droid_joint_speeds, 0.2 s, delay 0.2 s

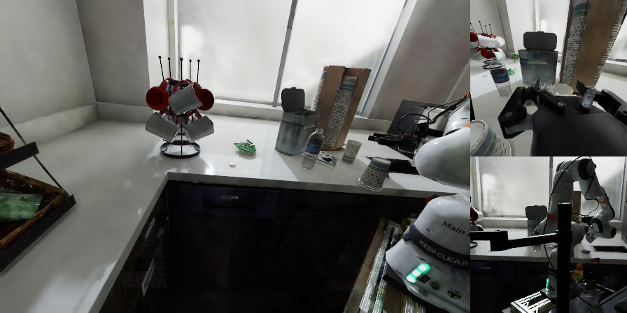R joints -70 4 -17 -146 93 96 30, 423 279 172, 4 99 -9, 100 -4 0, 88. Camera -655 160 392, 68 60 -42, 70 -71 11

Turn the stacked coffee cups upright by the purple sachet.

[-0.18, -0.14, -0.16, -0.17, -0.40, -0.18, -0.06, 0.00]
